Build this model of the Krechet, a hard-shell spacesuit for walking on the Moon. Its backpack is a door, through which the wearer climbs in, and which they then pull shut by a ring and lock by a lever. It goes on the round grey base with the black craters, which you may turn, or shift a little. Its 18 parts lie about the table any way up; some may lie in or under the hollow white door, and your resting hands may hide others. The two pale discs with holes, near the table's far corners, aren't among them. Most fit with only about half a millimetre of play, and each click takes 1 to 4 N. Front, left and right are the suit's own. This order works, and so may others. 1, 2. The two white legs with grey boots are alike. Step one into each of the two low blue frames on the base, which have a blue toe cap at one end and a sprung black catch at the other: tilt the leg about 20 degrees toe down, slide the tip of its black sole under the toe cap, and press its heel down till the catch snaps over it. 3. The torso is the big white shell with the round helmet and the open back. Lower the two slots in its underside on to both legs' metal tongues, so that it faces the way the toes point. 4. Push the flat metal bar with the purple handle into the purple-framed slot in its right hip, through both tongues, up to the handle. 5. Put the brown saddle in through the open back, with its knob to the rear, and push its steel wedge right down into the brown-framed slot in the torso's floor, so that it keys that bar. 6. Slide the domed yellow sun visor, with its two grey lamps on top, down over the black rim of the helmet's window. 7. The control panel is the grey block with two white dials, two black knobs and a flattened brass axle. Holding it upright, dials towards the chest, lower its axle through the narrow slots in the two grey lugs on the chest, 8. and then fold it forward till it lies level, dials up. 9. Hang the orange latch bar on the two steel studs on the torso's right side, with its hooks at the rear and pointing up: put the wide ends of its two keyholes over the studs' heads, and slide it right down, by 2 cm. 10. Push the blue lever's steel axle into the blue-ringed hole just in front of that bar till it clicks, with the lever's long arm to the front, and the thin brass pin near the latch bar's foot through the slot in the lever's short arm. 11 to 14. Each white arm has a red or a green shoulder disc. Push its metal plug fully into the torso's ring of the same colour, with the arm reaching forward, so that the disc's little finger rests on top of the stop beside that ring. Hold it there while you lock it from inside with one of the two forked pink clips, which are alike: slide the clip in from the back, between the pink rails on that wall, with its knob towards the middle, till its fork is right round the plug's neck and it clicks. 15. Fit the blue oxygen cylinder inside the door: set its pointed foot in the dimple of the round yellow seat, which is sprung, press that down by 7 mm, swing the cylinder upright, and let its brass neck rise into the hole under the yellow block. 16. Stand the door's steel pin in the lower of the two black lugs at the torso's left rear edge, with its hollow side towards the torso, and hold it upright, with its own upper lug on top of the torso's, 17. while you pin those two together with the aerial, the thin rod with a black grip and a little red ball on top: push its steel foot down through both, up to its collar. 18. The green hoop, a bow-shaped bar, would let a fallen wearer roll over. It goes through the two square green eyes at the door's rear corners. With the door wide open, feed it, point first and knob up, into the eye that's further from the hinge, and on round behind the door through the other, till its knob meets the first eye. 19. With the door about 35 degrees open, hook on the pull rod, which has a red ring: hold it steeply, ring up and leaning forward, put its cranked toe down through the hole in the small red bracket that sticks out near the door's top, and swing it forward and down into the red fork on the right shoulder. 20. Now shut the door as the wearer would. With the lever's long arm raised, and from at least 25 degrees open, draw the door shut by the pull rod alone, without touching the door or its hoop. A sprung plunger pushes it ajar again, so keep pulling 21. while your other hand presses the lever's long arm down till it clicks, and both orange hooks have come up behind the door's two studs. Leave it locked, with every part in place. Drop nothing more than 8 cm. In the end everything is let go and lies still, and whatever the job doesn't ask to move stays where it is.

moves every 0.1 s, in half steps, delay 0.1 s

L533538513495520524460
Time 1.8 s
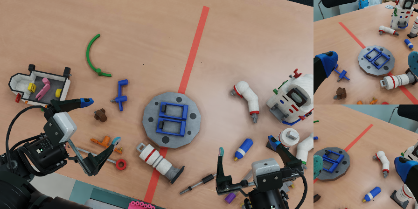C572 R545673288483527595597490521095e541644189 L473672300579525557559497419095e411642227

L564578525489538549460
L580586537490548559460
L580586537490548559468e535556656
L580584539490548559481e559544660
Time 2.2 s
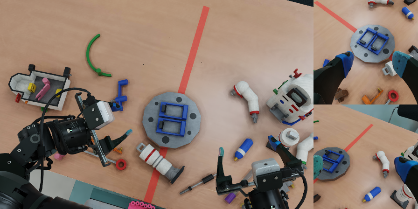C572 R545673288483527595597490521095e541644189 L485686304576555534536506407046e414651245

L578588540489550562492
L583586542488550560500
L587584539490548559500
L564568533493536548500e621472606
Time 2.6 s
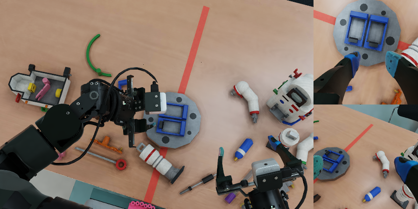C572 R545673288483527595597490521095e541644189 L500704311552585504500505400033e431657272

L546550522494526535500e591452590
L514528519498514521500
L499510511501504510500
hold
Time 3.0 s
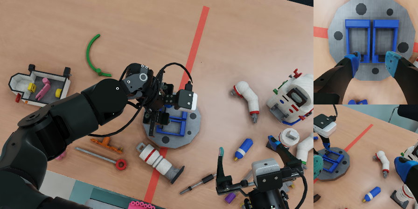C572 R545673288483527595597490521095e541644189 L507712315534594495484500401033e448652287

hold
hold
hold
hold
hold
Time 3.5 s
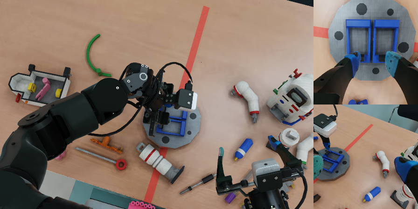C572 R545673288483527595597490521095e541644189 L507713315534594494484500401033e448652287

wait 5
L512518499
L520536498
L520542496
L513540500
L507528502e520486513
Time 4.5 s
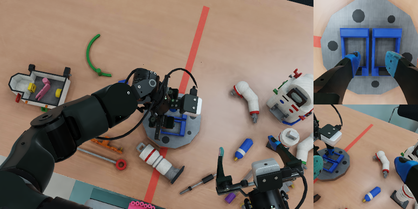C572 R545673288483527595597490521095e541644189 L511720314534594493483499401033e454652287

L505518503e512486513
L498506509
L499502504
L499500502
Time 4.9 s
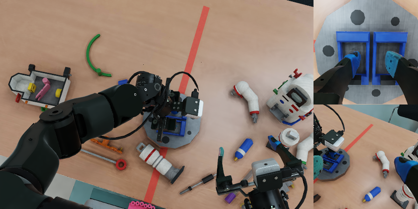C572 R545673288483527595597490521095e541644189 L512723314534594493484499401033e456650288

L499498504
L501498504
L501498504
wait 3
L500500500502500499468
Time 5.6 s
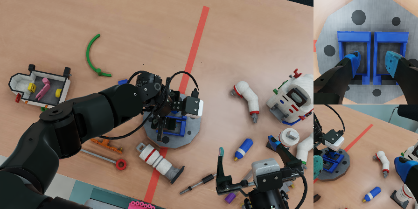C572 R545673288483527595597490521095e541644189 L512722314534594494484499401033e456650288

L500500500502500499468
L499500498500500500482
L499500498500500500488
L499500498500500500488
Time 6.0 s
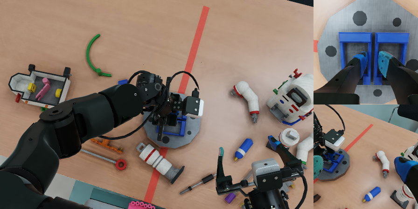C572 R545673288483527595597490521095e541644189 L512722314534594494484500401013e456650288

L499500498500500500488
hold
hold
hold
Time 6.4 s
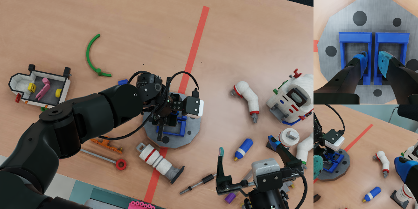C572 R545673288483527595597490521095e541644189 L512722314534594495484501401013e456650288

hold
L500496500
L500492500
L498488507499498498490
L495486512498496499490
L498486515
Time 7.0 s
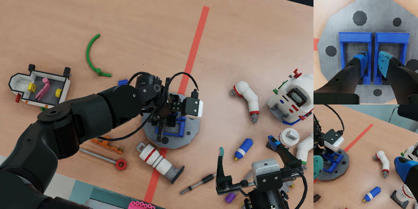C572 R545673288483527595597490521095e541644189 L511722314533594495485500401013e455650288

L498486521501494498490
L498486530501492498490
L496486537501490498490
L495486541504488499490
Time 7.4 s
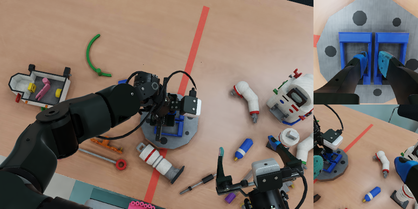C572 R545673288483527595597490521095e541644189 L510722314533594493486497401014e455650288

L496486545506486498490
L496486549508486498490
L493486554508486500490
L491486555511486501490
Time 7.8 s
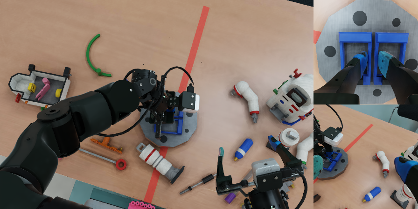C572 R545673288483527595597490521095e541644189 L510722315534593492490495401014e456650288

L492486550511488501490
L491486548511486501490
L490486551511484501490
L492486550511484501490
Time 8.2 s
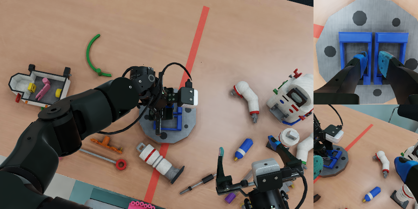C572 R545673288483527595597490521095e541644189 L509722318535594494495495400014e457649289

L492492544509488502490
L495496539509492502490
L494496537511492501490
L494496535511492501490
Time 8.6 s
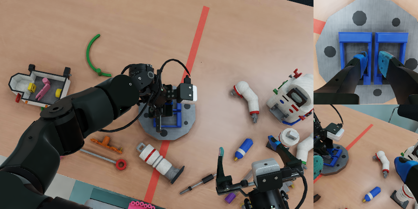C572 R545673288483527595597490521095e541644189 L509722320535593494498494400014e458649289

L493496531511492501490
L493496531511492501490
L493496531511492503490
L493496531511492503490
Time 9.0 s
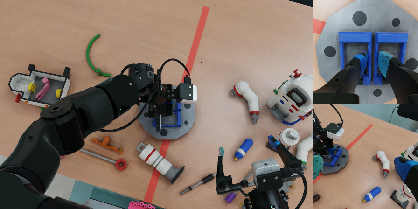C572 R545673288483527595597490521095e541644189 L509722320535593494498495400014e458649289

L493496531511492503490
L493496531511492501490
L493496531511492501490
L493490531511492501490
L493486531509492502490
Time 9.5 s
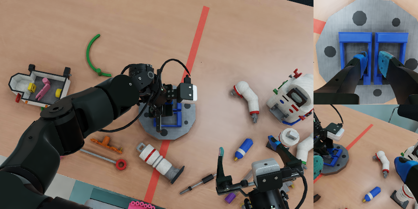C572 R545673288483527595597490521095e541644189 L509722320535593495498495400014e457649289

L494486535509492502490
L493486540509494502490
L496484543508494500490
L495484547509494502490
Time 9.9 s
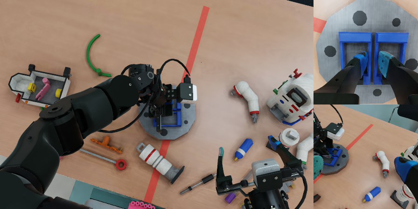C572 R545673288483527595597490521095e541644189 L509722320535594495499495400014e458649289

L496488543511494501490
L497492540511494501490
L498490536511496501490
L497490534511494501490
